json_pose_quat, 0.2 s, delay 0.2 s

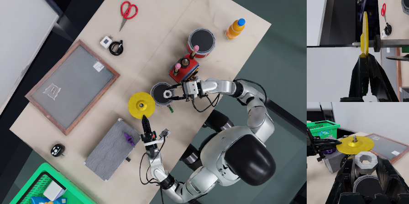R 316 25 208, 51 86 -9, 86 -51 0, 32. L 308 158 179, 89 -46 0, 0 0 -100, 3. Camera 257 149 1194, 7 -6 -100, -66 -75 0
{"right": {"position": [0.316, 0.025, 0.208], "rotation": [0.333, -0.643, -0.365, -0.585], "gripper": 0.032}, "left": {"position": [0.308, 0.158, 0.179], "rotation": [0.370, -0.367, 0.604, -0.602], "gripper": 0.003}}

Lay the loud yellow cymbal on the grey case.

{"right": {"rotation": [0.333, -0.643, -0.366, -0.584], "gripper": 0.000}, "left": {"position": [0.310, 0.160, 0.179], "rotation": [0.371, -0.366, 0.604, -0.603], "gripper": 0.000}}
